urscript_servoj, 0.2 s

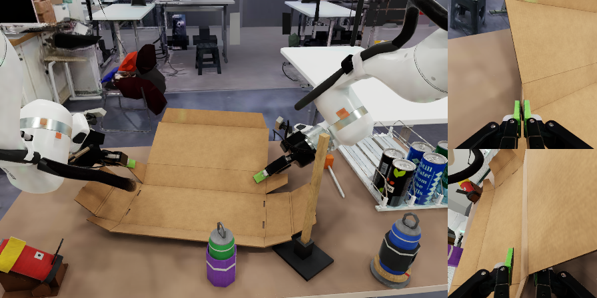R joints -5 33 16 -106 62 112 -86, 561 -103 33, -20 88 -43, 72 -16 -67, 30. L joints -48 13 44 -130 -97 136 99, 610 258 69, 48 -64 -60, -55 -75 36, 4. Camera -149 53 564, 85 -7 -52, -8 -100 0
servoj([-0.0934, 0.5746, 0.2872, -1.8528, 1.0797, 1.9479, -1.4940]) # right
rq_move(164) # right
servoj([-0.8461, 0.2307, 0.7752, -2.2763, -1.6937, 2.3757, 1.7235]) # left
rq_move(243) # left

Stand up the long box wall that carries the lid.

servoj([-0.0947, 0.5785, 0.2881, -1.8488, 1.0782, 1.9460, -1.4945]) # right
rq_move(174) # right
servoj([-0.8459, 0.2365, 0.7756, -2.2807, -1.6856, 2.3770, 1.7230]) # left
rq_move(255) # left
